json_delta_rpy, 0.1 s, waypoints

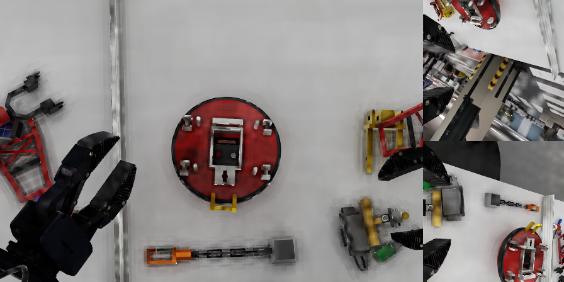R 339 -259 98, -5 65 -76, 100 7 -1, 77. L 408 113 252, 78 -57 -26, 47 25 85, 50. Camera 203 11 1071, 25 -2 -97, -8 -100 0

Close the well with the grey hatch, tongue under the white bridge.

{"right": {"position": {"x": -17.2, "y": -24.2, "z": -21.0}, "rotation": {"roll": 2.1, "pitch": -0.8, "yaw": 3.5}, "grip": 0.78}, "left": {"position": {"x": 0.1, "y": -0.1, "z": 0.1}, "rotation": {"roll": 0.7, "pitch": -0.4, "yaw": 0.0}, "grip": 0.51}}
